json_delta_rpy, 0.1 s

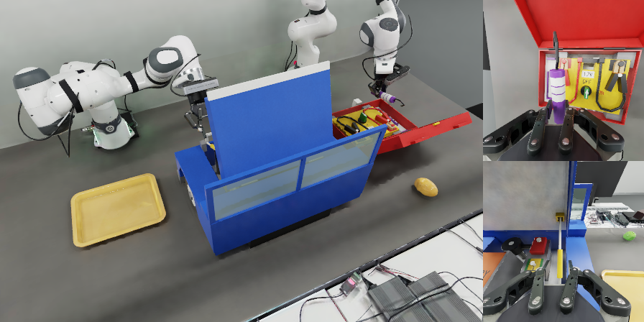R 475 -193 306, 75 1 -66, 1 -100 0, 42. L 410 656 192, 0 25 -97, 10 -96 -25, 30. Camera 1335 -459 1077, -64 29 -71, 41 91 0

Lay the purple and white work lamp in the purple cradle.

{"right": {"grip": 0.50}, "left": {"position": {"x": -3.3, "y": 11.4, "z": -9.3}, "rotation": {"roll": -1.4, "pitch": 1.4, "yaw": -0.2}, "grip": 0.00}}
